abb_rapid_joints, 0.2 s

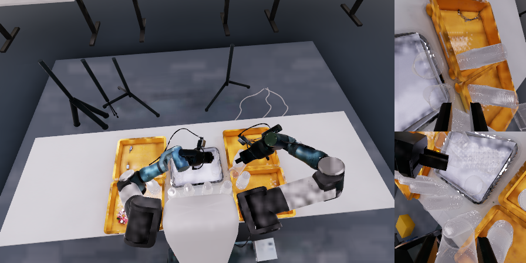R joints -30 -110 25 -119 -139 50 -110, 283 -239 305, 1 60 -80, 48 -70 -52, 45. L joints -60 38 -47 -114 48 57 30, 345 -84 228, 25 -69 -68, -32 -72 61, 20. Camera -145 6 1334, 52 -2 -85, -9 -100 -2
T_ROB_R: MoveAbsJ [-30.5,-109.8,25.4,-118.9,-139.2,49.9,-110.3], vmax, fine, tool0;
T_ROB_R: g_MoveTo 45.2;
T_ROB_L: MoveAbsJ [-60.2,37.7,-47.2,-113.8,48.4,57.2,29.6], vmax, fine, tool0;
T_ROB_L: g_MoveTo 19.7;

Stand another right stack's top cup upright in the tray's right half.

T_ROB_R: MoveAbsJ [-28.8,-106.9,26.5,-115.2,-145.9,49.5,-111.2], vmax, fine, tool0;
T_ROB_R: g_MoveTo 42.7;
T_ROB_L: MoveAbsJ [-55.9,39.7,-44.6,-112.9,54.2,49.0,33.5], vmax, fine, tool0;
T_ROB_L: g_MoveTo 20.2;
